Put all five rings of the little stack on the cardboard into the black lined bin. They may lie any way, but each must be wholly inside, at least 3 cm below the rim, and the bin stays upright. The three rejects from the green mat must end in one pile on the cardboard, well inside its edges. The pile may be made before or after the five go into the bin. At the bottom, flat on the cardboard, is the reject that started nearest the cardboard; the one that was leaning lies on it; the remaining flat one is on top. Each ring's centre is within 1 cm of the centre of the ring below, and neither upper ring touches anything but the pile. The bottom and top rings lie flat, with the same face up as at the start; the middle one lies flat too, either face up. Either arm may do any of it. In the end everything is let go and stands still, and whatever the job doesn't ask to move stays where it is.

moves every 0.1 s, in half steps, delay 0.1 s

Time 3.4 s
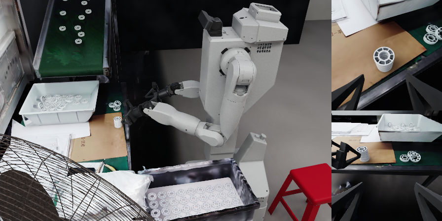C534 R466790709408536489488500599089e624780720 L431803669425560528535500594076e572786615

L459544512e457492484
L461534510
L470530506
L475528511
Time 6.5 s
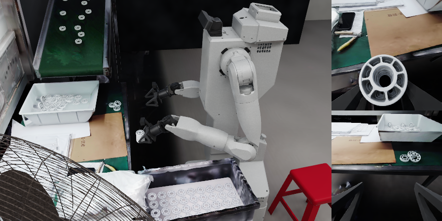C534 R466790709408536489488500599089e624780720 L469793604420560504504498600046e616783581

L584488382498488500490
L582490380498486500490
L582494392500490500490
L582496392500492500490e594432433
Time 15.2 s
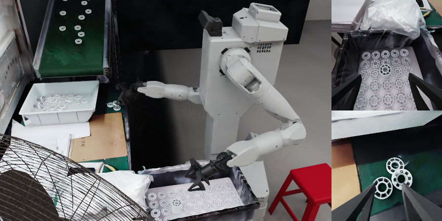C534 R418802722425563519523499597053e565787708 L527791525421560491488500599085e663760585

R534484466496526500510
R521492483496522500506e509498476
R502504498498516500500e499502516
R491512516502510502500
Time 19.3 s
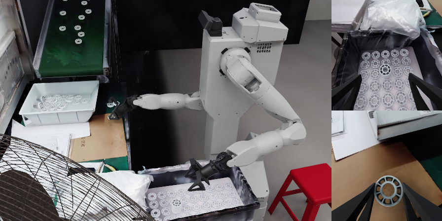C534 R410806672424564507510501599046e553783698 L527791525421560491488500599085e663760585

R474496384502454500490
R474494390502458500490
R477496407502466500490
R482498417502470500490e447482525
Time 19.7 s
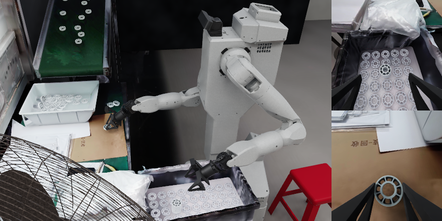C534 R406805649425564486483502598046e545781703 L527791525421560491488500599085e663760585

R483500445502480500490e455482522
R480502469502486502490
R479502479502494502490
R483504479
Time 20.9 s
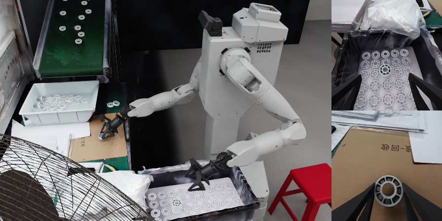C534 R402807636427565478471500596046e534777704 L527791525421560491488500599085e663760585

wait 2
R493504482
R486510467
R478510457
R481508443
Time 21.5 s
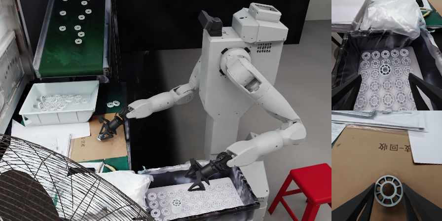C534 R399811632427565479473500596046e531775701 L527791525421560491488500599085e663760585

R485510451e471480478
R488512463e475484489
R491514483
R488514499
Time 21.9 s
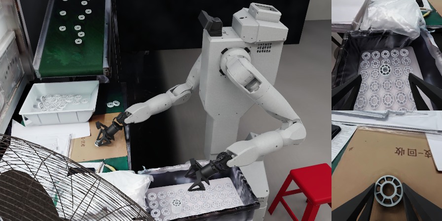C534 R397813625427564478471500596046e528772697 L527791525421560491488500599085e663760585

R496510500
hold
hold
hold
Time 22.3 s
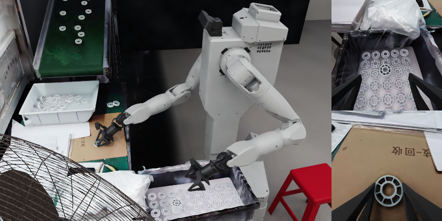C534 R397814626427564478472500596046e527772697 L527791525421560491488500599085e663760585

R500500498500498500521
R500500498500498500521
R506482502500500500515
R512466505
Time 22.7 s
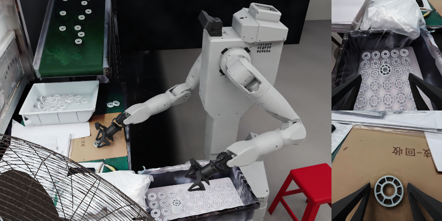C534 R397812625427565478471500596066e528773699 L527791525421560491488500599085e663760585

R524454533
R530454568498502504500e530526574
R530478618500506506500e541530604
R530506646502506504500
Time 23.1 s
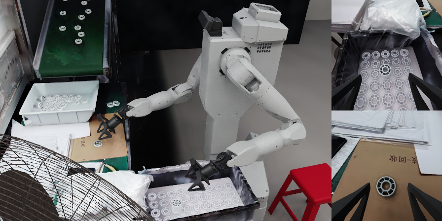C534 R401800638423560478473501596066e533776710 L527791525421560491488500599085e663760585

R532516656502506504500
R532510648502506504500
R535504638500504506500
R533498636498504506500
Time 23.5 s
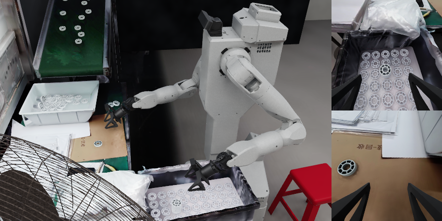C534 R406801667420558481477500597066e543779731 L527791525421560491488500599085e663760585

R533498636500504506500
R533502642502506506500
R535504640500504506500
R537504636500504504500
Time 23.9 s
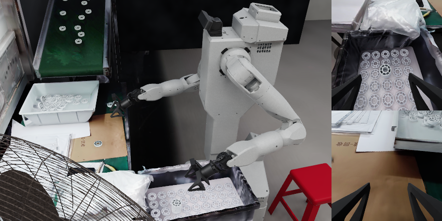C534 R411800691417553483480500598066e553778747 L527791525421560491488500599085e663760585

R535502638502504504500
R533500636500504506500
R531502624500504504500
R532506614502504504500e555478557
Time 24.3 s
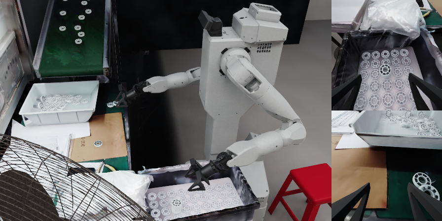C534 R416798719414550487485500599066e564774763 L527791525421560491488500599085e663760585

R525506589e544484540
R522512569500502502500
R513516549
R506516540
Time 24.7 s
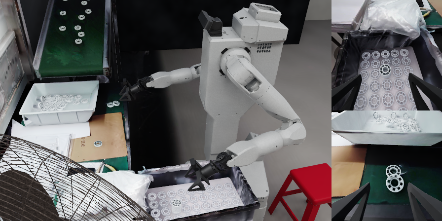C534 R419799733413547488486500599066e570771770 L527791525421560491488500599085e663760585

R495516526500500500500
R487518519
R486518505
R490514495
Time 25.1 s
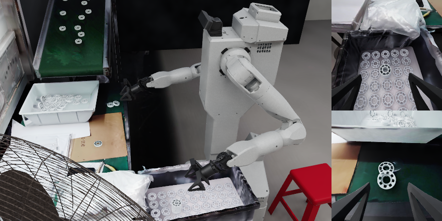C534 R418804738413548489487500599066e571770771 L527791525421560491488500599085e663760585

R492502498
R496500496
R498498496
R500500496
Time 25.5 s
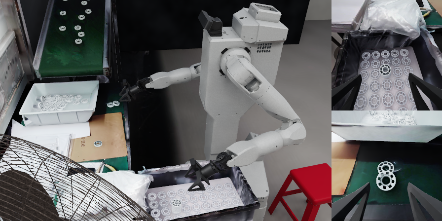C534 R417804738413547488486500599066e569771770 L527791525421560491488500599085e663760585

R500500496
R500500496
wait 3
R490512493
R478526491
R473534489
R470532490
R472524495
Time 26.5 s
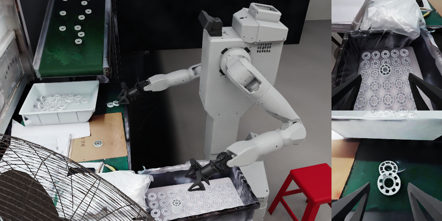C534 R412810735413548488486500599066e565772767 L527791525421560491488500599085e663760585

R474520499
R480514501
R486510501
R494506500500502502469
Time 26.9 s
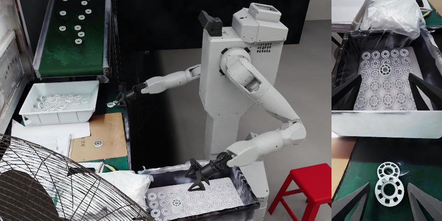C534 R409813735413547488486500599060e562773765 L527791525421560491488500599085e663760585

R498504500500502500469
R502504498500500500483
R500502500500500500490
R500502502500500500490
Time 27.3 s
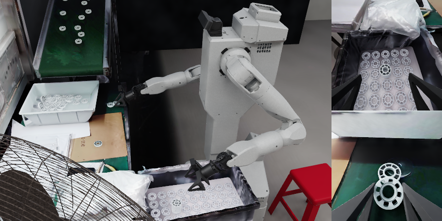C534 R408813735412547488487500599046e562773764 L527791525421560491488500599085e663760585

R500502504500500498490
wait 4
R505484490
R509470478
R511456448
R510444420500498498490
R502460384498494492490
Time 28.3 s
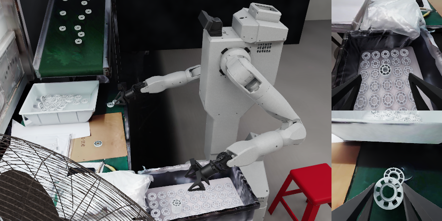C534 R410806726414550490487498599046e559774760 L527791525421560491488500599085e663760585

R496484354499490490490
R484486341499492490490
R480486345499492490490e447526403
R478484349501492490490
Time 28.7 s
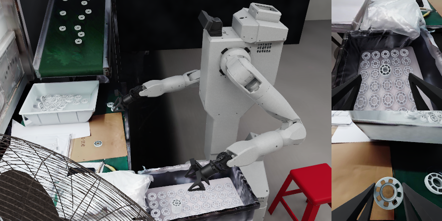C534 R409805699419557485481499598046e553778749 L527791525421560491488500599085e663760585

R482488347501492488490
R482490349501494488490
R482488349499494488490
R482488355499492488490
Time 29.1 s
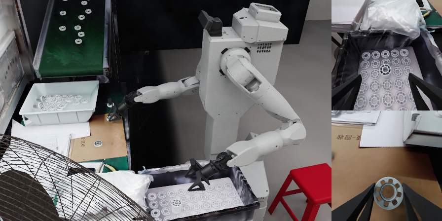C534 R406805667427565482476500597046e542779728 L527791525421560491488500599085e663760585

R483488361501492490490e442484415
R484490389500494492490e449482433
R485490409498496494490
R483492437500498496490
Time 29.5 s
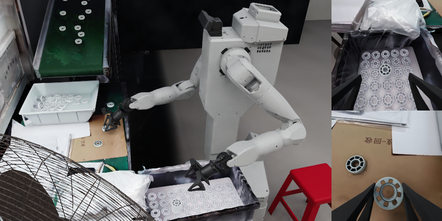C534 R404804647431569480472500596046e534777716 L527791525421560491488500599085e663760585

R491500445
R490500455e473484485
R490502463498500498490e470484492
R487500473
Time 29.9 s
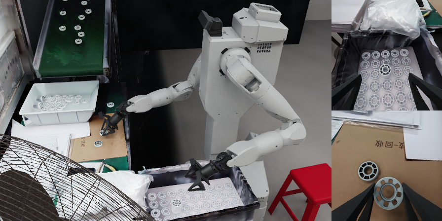C534 R404806636433571478470501595046e529775710 L527791525421560491488500599085e663760585

R484498491
R490496497
R498498498e494496506
R500496496
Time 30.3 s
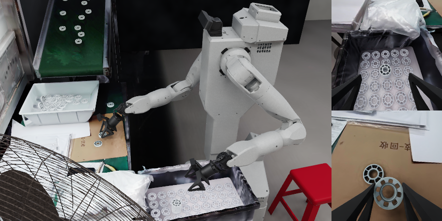C534 R402806637433571480471500596046e527773709 L527791525421560491488500599085e663760585

R498494498
R498498504
R498500504
hold
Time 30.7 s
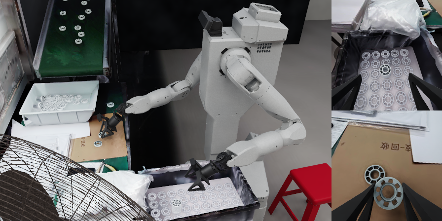C534 R402806636433571480471500596046e527773709 L527791525421560491488500599085e663760585

hold
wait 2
R491502483
R484502467
R478504457
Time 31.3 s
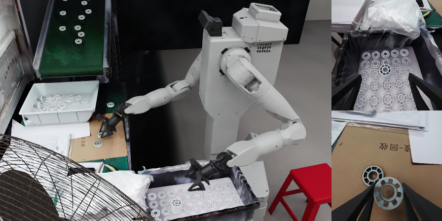C534 R399808635433572481473500596046e524771707 L527791525421560491488500599085e663760585

R481502443
R487508449e473478473
R488510463e475480485
R491510481
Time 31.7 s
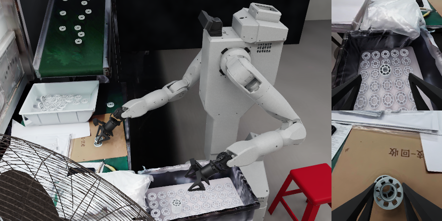C534 R398808624433571478470501595046e521769702 L527791525421560491488500599085e663760585

R490512495
R496508498
R500504498
R500500496
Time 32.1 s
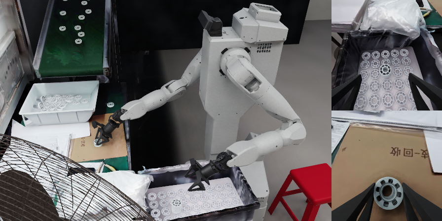C534 R396811626433571480472501596046e519768702 L527791525421560491488500599085e663760585

R502500496
R500498496
R500498494
hold
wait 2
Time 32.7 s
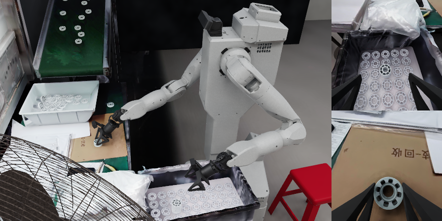C534 R396811625433571479471501596046e519767701 L527791525421560491488500599085e663760585

R500500502500500500521
R500500502500500500521
R508484504502500500515
R514466507
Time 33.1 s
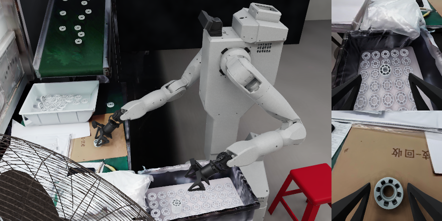C534 R396810625433571480471500596066e520768703 L527791525421560491488500599085e663760585

R524456539498504502500
R526458581498508502500e526524575
R525488634502514500500e535526602
R520512659504516500500
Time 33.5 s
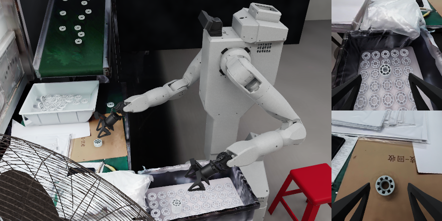C534 R400797639429568482477501597066e525772714 L527791525421560491488500599085e663760585

R521518663502516502500
R526514654502514502500
R528512648502514502500
R526508646502514502500
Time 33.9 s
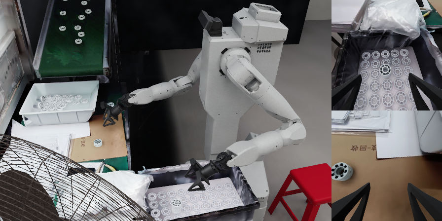C534 R404799670427567491487500599066e534775732 L527791525421560491488500599085e663760585

R524506647500516502500
R524508651500516502500
R526508650502516502500e549488595
R526508648502514500500e547484593
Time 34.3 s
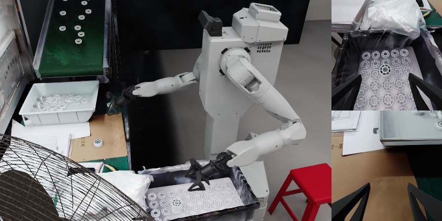C534 R407799699425566499499500600066e544775748 L527791525421560491488500599085e663760585

R522504643502514502500
R521504635502514502500
R519510603502510500500
R516514581500506500500
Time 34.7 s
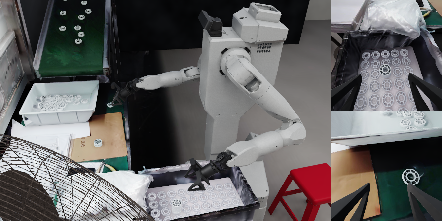C534 R409799723424564507508499600066e550772759 L527791525421560491488500599085e663760585

R507514560500506500500
R503516550
R494518532e497488520
R487522523500502500500
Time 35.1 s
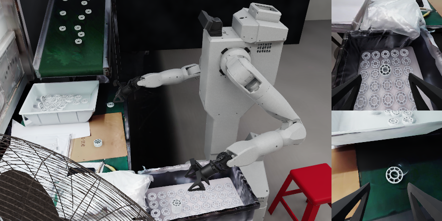C534 R410802731424564508510500600066e552770764 L527791525421560491488500599085e663760585

R487520515
R488514503
R492504498
R496498496
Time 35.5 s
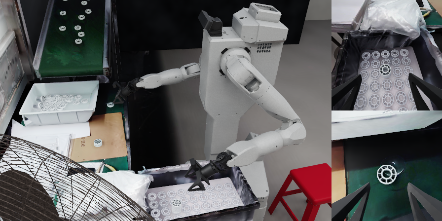C534 R408806734425565509511499599066e552770765 L527791525421560491488500599085e663760585

hold
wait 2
R488512497
R476524499
R468530496
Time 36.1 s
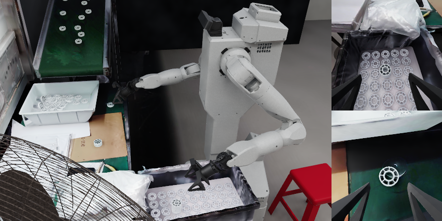C534 R406808732424564508510500599066e549770764 L527791525421560491488500599085e663760585

R468530502
R470524502
R474520503
R482516501
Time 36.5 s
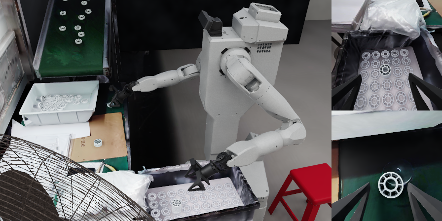C534 R400813733424564508510500599066e545770761 L527791525421560491488500599085e663760585

R488512499
R494508500500500500469
R496504500500500500469
R498500500500500500483
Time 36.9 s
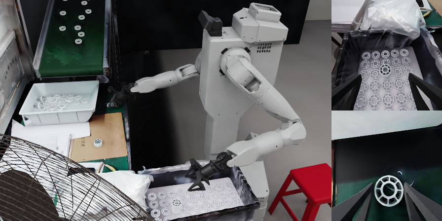C534 R399814733424564508511500599046e544770760 L527791525421560491488500599085e663760585

R498500500500500500490
R500500500500500500490
R500500498500500500490
R505484490
R507468482
R514440463
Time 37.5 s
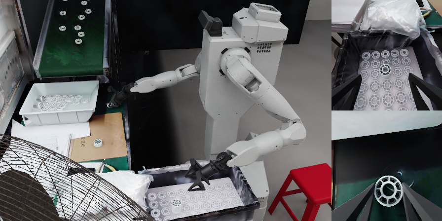C534 R400811731424565509511498599046e544770759 L527791525421560491488500599085e663760585

R517420447
R515438407498490502490
R511468374496484500490
R508490350498480498490
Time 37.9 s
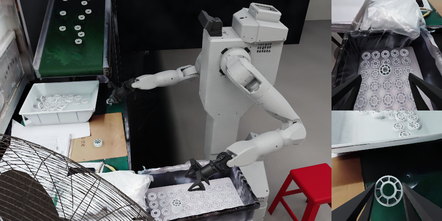C534 R402800712423564503504500600046e542772754 L527791525421560491488500599085e663760585

R504496346498480500490
R500494350498480502490
R498492356498482500490
R498492356500482500490
